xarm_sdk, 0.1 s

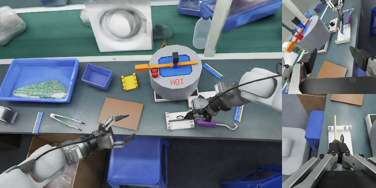R 414 -27 79, -9 63 -77, 99 12 -1, 3. L 356 178 150, 57 -70 -44, -80 -34 -49, 69. Camera 141 34 850, 44 15 -89, 8 -99 -12
right.set_servo_cartesian([413.5, -26.6, 79.4, -179.3, -39.6, 96.6])
right.set_gripper_position(25)
left.set_servo_cartesian([355.8, 177.8, 150.3, -131.7, -49.1, -107.1])
left.set_gripper_position(584)

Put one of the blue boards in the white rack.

right.set_servo_cartesian([414.2, -25.2, 73.6, -179.6, -39.8, 96.8])
right.set_gripper_position(0)
left.set_servo_cartesian([344.9, 172.8, 153.9, -143.9, -54.2, -96.5])
left.set_gripper_position(589)
